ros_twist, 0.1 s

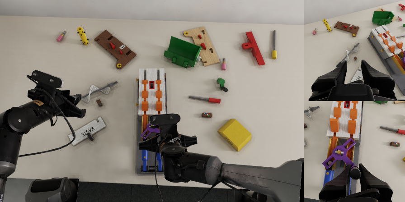R 177 -15 117, 49 7 -87, 13 -99 -1, 16. L 255 260 219, 63 -22 -75, -33 -94 0, 31. Camera -3 12 840, 38 3 -93, 5 -100 -1

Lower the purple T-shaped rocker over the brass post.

right_twist: {linear: {x: -0.003, y: 0.008, z: 0.004}, angular: {x: 0.00, y: 0.00, z: 0.00}}
right_gripper: {position: 0.029}
left_twist: {linear: {x: 0.000, y: 0.000, z: 0.000}, angular: {x: 0.00, y: 0.00, z: 0.00}}
left_gripper: {position: 0.032}
